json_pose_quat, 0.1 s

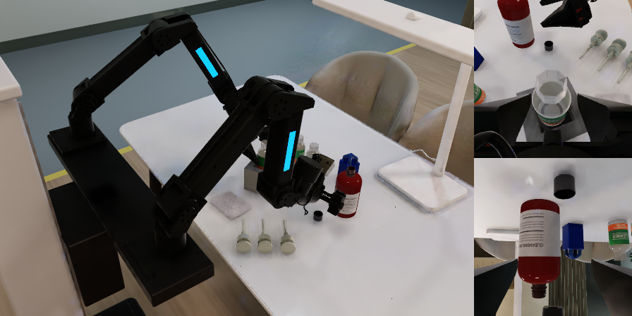R 470 -225 102, 86 16 -49, -19 98 0, 82. L 431 -11 109, 8 -77 -64, -99 -10 0, 58. Camera -269 -857 871, 47 67 -57, 82 -58 0
{"right": {"position": [0.470, -0.225, 0.102], "rotation": [0.504, -0.081, 0.858, 0.047], "gripper": 0.082}, "left": {"position": [0.431, -0.011, 0.109], "rotation": [0.286, 0.672, -0.605, 0.317], "gripper": 0.058}}

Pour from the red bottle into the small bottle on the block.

{"right": {"position": [0.485, -0.231, 0.103], "rotation": [0.515, -0.054, 0.855, 0.032], "gripper": 0.084}}
